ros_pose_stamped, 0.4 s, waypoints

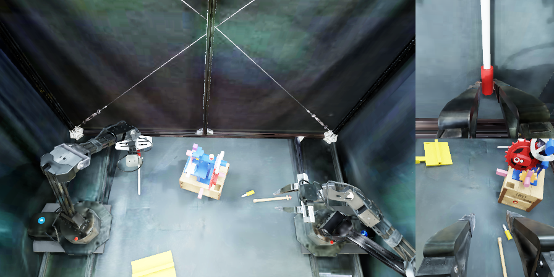R 48 -243 269, 3 86 -51, 99 4 11, 39. L 339 296 12, 2 1 -100, -12 99 1, 13. Camera -214 21 1231, 45 -3 -89, 0 -100 3
right_pose: {position: {x: 0.0481, y: -0.2425, z: 0.2692}, orientation: {x: -0.584, y: -0.644, z: -0.375, w: 0.321}}
right_gripper: {position: 0.0387}
left_pose: {position: {x: 0.3393, y: 0.2963, z: 0.0124}, orientation: {x: -0.060, y: 0.998, z: 0.005, w: 0.010}}
left_gripper: {position: 0.0131}

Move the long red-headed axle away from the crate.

right_pose: {position: {x: 0.0483, y: -0.2423, z: 0.2692}, orientation: {x: -0.585, y: -0.644, z: -0.376, w: 0.320}}
right_gripper: {position: 0.0403}
left_pose: {position: {x: 0.3372, y: 0.2887, z: 0.0306}, orientation: {x: -0.060, y: 0.998, z: 0.003, w: 0.011}}
left_gripper: {position: 0.0000}
